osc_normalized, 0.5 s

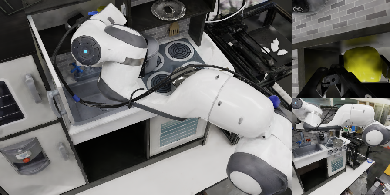R 841 296 756, 82 -35 -46, 43 90 9, 59. Camera 58 501 1399, 55 -25 -80, -41 -91 0

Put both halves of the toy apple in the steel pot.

[-0.064, 0.036, 0.058, -0.003, 0.003, -0.001, 0.57]
